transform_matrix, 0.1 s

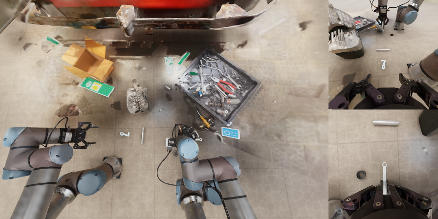R 235 -146 81, 0 0 -100, 100 1 0, 12. L 243 372 156, -1 -58 -81, -100 2 0, 88. Camera 317 -63 819, 16 4 -99, 5 -100 -3
right matrix: -0.014 1.000 -0.005 0.235 1.000 0.014 0.004 -0.146 0.004 -0.005 -1.000 0.081; gripper: 0.012
left matrix: -0.015 -1.000 -0.013 0.243 -0.811 0.020 -0.585 0.372 0.585 0.002 -0.811 0.156; gripper: 0.088

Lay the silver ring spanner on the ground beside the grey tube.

right matrix: -0.059 0.998 -0.003 0.236 0.998 0.059 0.004 -0.139 0.004 -0.003 -1.000 0.080; gripper: 0.000
left matrix: -0.016 -1.000 -0.012 0.243 -0.811 0.020 -0.585 0.372 0.585 0.000 -0.811 0.156; gripper: 0.087
